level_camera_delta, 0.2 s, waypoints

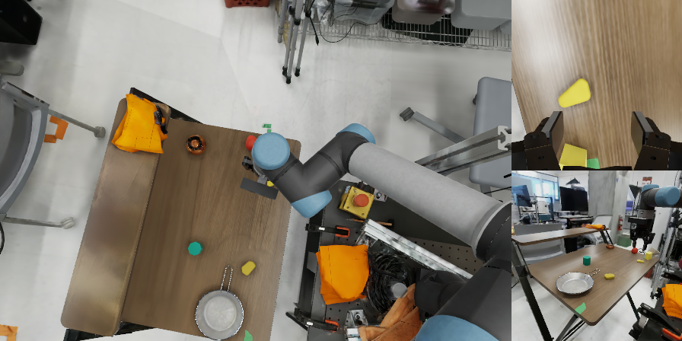R 29 939 158, 0 100 0, -94 0 33, 52. Camera 1025, 0 98 18, 100 0 0

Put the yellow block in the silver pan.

R554506570500504500501
